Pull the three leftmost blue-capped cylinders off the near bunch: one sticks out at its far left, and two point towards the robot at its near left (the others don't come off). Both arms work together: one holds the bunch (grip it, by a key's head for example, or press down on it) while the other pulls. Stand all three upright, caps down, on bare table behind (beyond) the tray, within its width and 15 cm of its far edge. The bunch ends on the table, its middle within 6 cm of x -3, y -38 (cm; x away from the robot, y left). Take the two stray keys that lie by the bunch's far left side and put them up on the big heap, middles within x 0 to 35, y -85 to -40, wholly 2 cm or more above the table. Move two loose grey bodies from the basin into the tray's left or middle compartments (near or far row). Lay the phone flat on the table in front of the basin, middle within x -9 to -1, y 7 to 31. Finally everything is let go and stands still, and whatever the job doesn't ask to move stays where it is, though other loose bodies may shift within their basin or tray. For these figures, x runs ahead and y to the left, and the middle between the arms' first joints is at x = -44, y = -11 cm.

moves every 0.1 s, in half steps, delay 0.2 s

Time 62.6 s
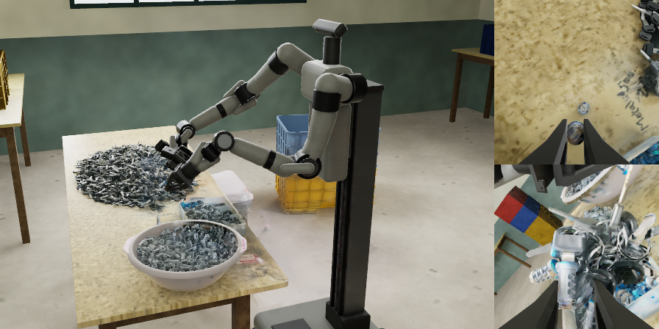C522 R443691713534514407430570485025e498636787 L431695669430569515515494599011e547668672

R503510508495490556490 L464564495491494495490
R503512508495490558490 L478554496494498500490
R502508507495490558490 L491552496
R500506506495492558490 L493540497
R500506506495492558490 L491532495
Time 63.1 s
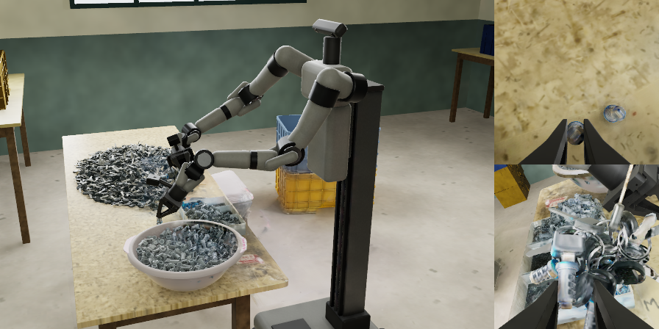C522 R444694713533529410406521472025e502639792 L424719668439579506508498600011e534659677

R500506506494490560490 L491516496
R498506506495490558490 L499516497
R499504504493492557490 L503514499
R499504504492492559490 L505514498
R500504504493490557490 L508512497497498497518
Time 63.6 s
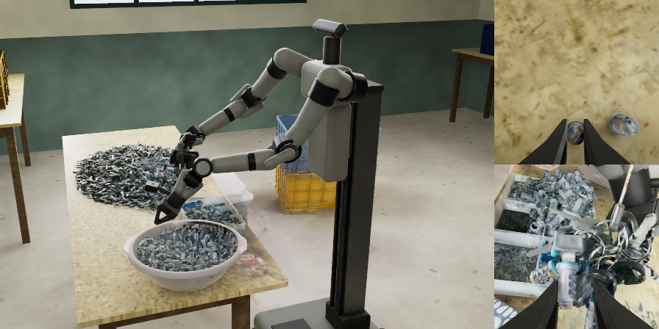C522 R445695714525539411410475464025e504641794 L422721667437578505508499600011e532657678

R499504504494490555490 L508512497497500497518
R498500499493492545490 L510496497497500497514
R501498498495496530490 L506472496
R501496498494498515490 L501458498
R497494501496500505490 L500456504
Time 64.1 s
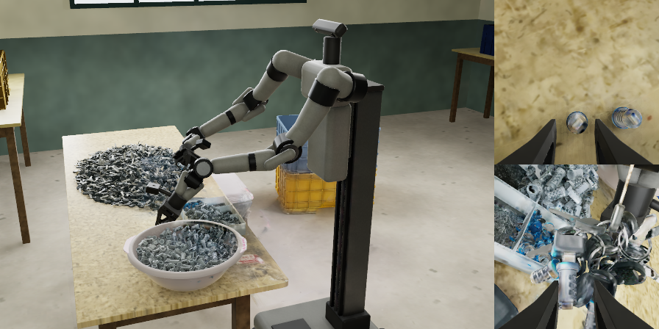C522 R446697715513545411436436458025e506645795 L424721666439579504507500600026e533658678

R493496502 L500474506
R493496502 L502496507
R493496502 L502504507
R493496502 L502504507
R493498502 L500502506
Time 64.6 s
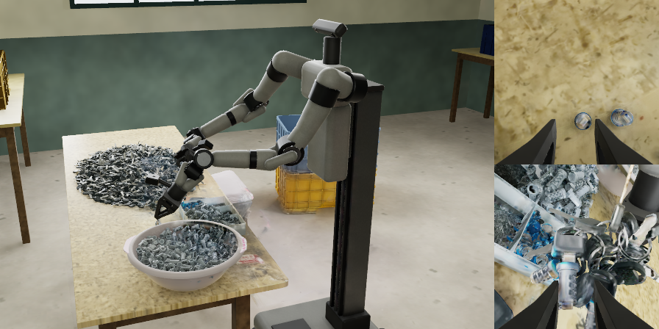C522 R446697714513544411438434458025e506646795 L423715666438578503506501600026e534659677

R495498502 L500502506
L500500506
L499498504
hold
hold
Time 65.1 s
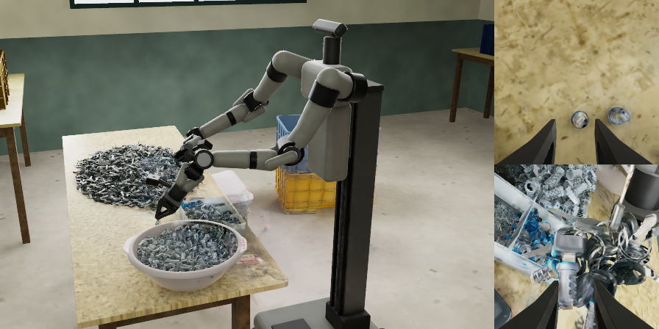C522 R446697715512544411437434459025e506646795 L423715667438579504507501600026e534660677

hold
L503482499
L507466498
L513432499509504499500
L519410501517508496500
L523386500524512494500
L521368508531518493500
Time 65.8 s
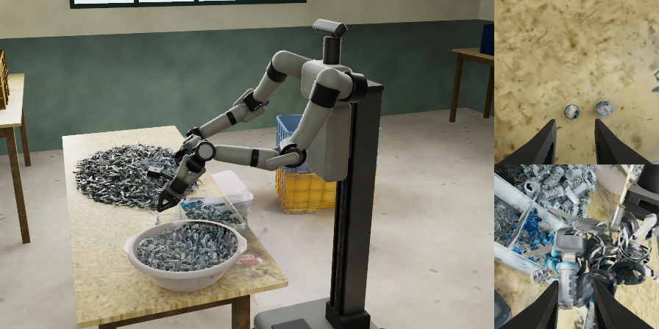C522 R445697715512544411437434459025e506646795 L426707668440579510510495599026e536660674

L518370531540524490500
L518382548546524488500
L517400560547524488500
L515416568548526486500
L517454567538520489500
